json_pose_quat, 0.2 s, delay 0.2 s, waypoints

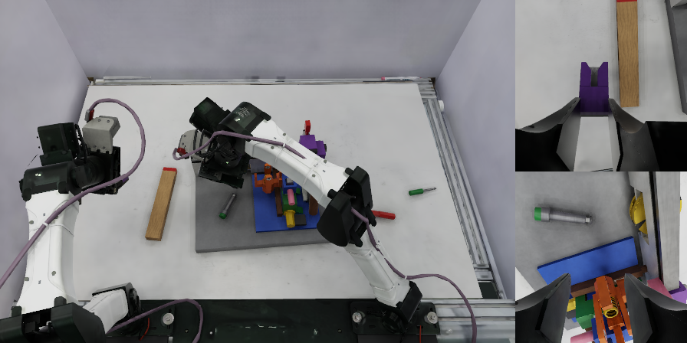R 309 62 155, 19 23 -96, 97 -21 14, 53. L 269 338 202, 64 -10 -77, -17 -99 -1, 28. Camera -168 9 954, 52 0 -86, -1 -100 0
{"right": {"position": [0.309, 0.062, 0.155], "rotation": [0.029, -0.764, -0.627, -0.147], "gripper": 0.053}, "left": {"position": [0.269, 0.338, 0.202], "rotation": [0.023, 0.936, -0.080, 0.341], "gripper": 0.028}}

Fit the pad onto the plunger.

{"right": {"position": [0.291, 0.071, 0.141], "rotation": [0.015, -0.631, -0.770, -0.098], "gripper": 0.054}, "left": {"rotation": [0.023, 0.936, -0.080, 0.343], "gripper": 0.000}}
